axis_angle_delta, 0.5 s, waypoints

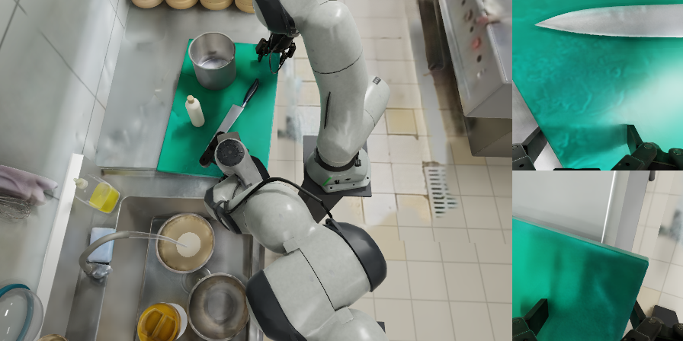R 212 -765 17, 33 7 -94, -92 -19 -34, 88. L 322 -290 24, 4 -26 -97, -51 -84 20, 88. Camera 232 110 1079, 1 -35 -94, -100 -4 0

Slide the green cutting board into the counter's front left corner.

right position: 4.4 -1.6 -0.8; rotation: 0.15 -0.40 0.90 2.6
left position: 0.3 -3.9 -0.2; rotation: -0.60 -0.44 0.67 3.3
